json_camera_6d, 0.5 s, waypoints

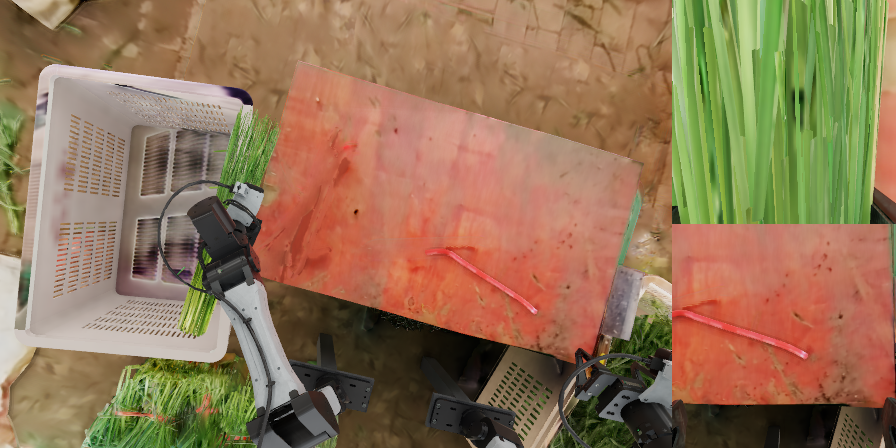R 456 232 667, 6 -49 87, 97 24 7, 98. L -227 -19 850, -27 -39 88, 86 32 41, 64. Camera 953, 5 2 -100
{"right": {"position": [0.456, 0.232, 0.667], "rotation": [0.242, -0.836, -0.493, 0.968, 0.242, 0.065], "gripper": 0.098}, "left": {"position": [-0.227, -0.019, 0.850], "rotation": [0.438, -0.863, -0.251, 0.856, 0.316, 0.408], "gripper": 0.064}}

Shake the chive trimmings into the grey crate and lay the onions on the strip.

{"right": {"position": [0.456, 0.232, 0.667], "rotation": [0.242, -0.835, -0.494, 0.968, 0.242, 0.065], "gripper": 0.098}, "left": {"position": [-0.156, -0.014, 0.858], "rotation": [0.427, -0.858, -0.285, 0.898, 0.365, 0.247], "gripper": 0.053}}
